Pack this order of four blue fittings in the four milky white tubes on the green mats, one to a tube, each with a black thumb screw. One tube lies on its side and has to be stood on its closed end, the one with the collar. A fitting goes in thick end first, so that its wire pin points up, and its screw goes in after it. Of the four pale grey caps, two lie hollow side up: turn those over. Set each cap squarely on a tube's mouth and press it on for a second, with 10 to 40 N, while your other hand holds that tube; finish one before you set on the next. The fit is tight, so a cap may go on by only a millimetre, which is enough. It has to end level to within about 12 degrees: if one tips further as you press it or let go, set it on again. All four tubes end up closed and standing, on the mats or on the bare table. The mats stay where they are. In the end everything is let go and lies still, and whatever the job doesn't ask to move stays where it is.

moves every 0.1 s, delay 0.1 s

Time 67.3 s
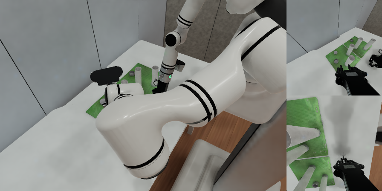C547 R517681404483597480576500435013e550551423 L468654379479579557594500534033e498563285

R486470523498505504490 L492518504501503500507e498512509
R485471525498505503490 L491517503501502499506
R485472526497505503490 L490517503501502499500
R490481518498504502490e507487520 L494512503
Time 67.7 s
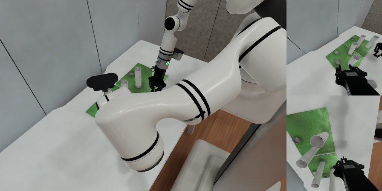C547 R512669413478595478573501431013e552542432 L465660381482578559596501529042e497566289

R490482519498504502490 L494512503501500499505
R489479522497503503490 L493514504501502500505
R485475528497505504490 L492517503501501499500
R489482520498505503490 L495511502
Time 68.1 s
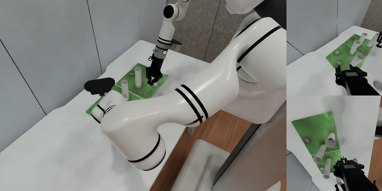C547 R507661420473593476570501428013e555537440 L462665382483577561597501526046e498573291

R489484521498504503490 L496511502500500498500
R487483524497504502490 L495512504501502499500
R484481530497505503490 L494513505501502499500
R489487521498504502490 L496510503
